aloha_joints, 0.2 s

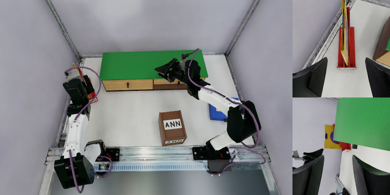R joints 26 86 58 18 -19 65, 387 -27 257, 69 70 -18, 12 -37 -92, 52. L joints 10 53 42 -7 -15 -4, 321 404 224, 86 41 -32, 42 -91 -2, 70. Camera -178 35 956, 50 1 -87, -1 -100 -2
[0.178, 0.931, 0.728, -0.116, -0.261, -0.065, 0.76, 0.445, 1.506, 1.013, 0.316, -0.331, 1.138, 0.57]

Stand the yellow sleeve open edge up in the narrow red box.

done
